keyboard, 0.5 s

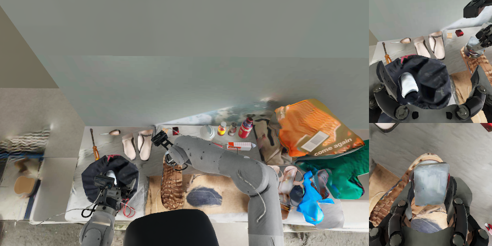R -52 1195 434, -22 94 25, 73 -1 68, 53. L -256 1073 310, 17 25 95, 99 -1 -17, 126. Camera 1281, 0 89 45, 100 0 0

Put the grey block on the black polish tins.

R> d1 z25
